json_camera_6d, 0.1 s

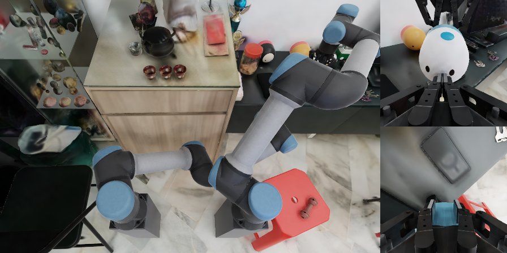R 647 -297 1109, -1 63 78, 71 55 -44, 30. L 547 -198 1070, 64 -35 68, 74 52 -43, 1. Camera 1104, 2 -51 -86
{"right": {"position": [0.647, -0.297, 1.109], "rotation": [0.705, -0.551, 0.447, 0.709, 0.552, -0.438], "gripper": 0.030}, "left": {"position": [0.547, -0.198, 1.070], "rotation": [0.204, -0.778, -0.594, 0.738, 0.521, -0.429], "gripper": 0.001}}

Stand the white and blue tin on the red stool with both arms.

{"right": {"position": [0.647, -0.274, 1.096], "rotation": [0.739, -0.500, 0.452, 0.673, 0.582, -0.457], "gripper": 0.031}, "left": {"position": [0.547, -0.185, 1.064], "rotation": [0.234, -0.767, -0.597, 0.697, 0.560, -0.447], "gripper": 0.000}}
